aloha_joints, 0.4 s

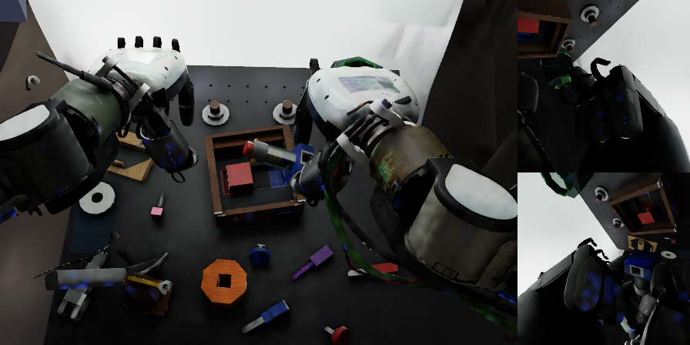R joints 3 -62 41 -59 -53 21, 440 -68 198, 8 77 -63, -100 9 -2, 32, tips 40 99 67, 43 41 73, 23 74 2, 36 73 -13, 47 71 -29. L joints 6 -65 61 57 39 -17, 500 66 156, -2 -64 -77, 99 8 -9, 39, tips 34 -104 78, 32 -38 80, 25 -73 17, 41 -70 5, 56 -67 -8. Camera 165 -14 701, 46 -1 -89, -2 -100 0
[0.101, -1.130, 1.068, 0.999, 0.676, -0.304, 0.41, 0.034, -0.104, 0.078, 0.032, -0.038, 0.080, 0.025, -0.073, 0.017, 0.041, -0.070, 0.005, 0.056, -0.067, -0.008, 0.044, -1.080, 0.718, -1.035, -0.921, 0.369, 0.33, 0.040, 0.099, 0.067, 0.043, 0.041, 0.073, 0.023, 0.074, 0.002, 0.036, 0.073, -0.013, 0.047, 0.071, -0.029]

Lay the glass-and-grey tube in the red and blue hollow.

[0.259, -1.319, 1.165, 1.233, 0.721, -0.521, 0.48, 0.034, -0.104, 0.078, 0.032, -0.038, 0.080, 0.025, -0.073, 0.017, 0.041, -0.070, 0.005, 0.056, -0.067, -0.008, 0.045, -1.084, 0.718, -1.039, -0.918, 0.364, 0.00, 0.040, 0.099, 0.066, 0.043, 0.040, 0.073, 0.023, 0.074, 0.002, 0.036, 0.073, -0.013, 0.047, 0.071, -0.029]
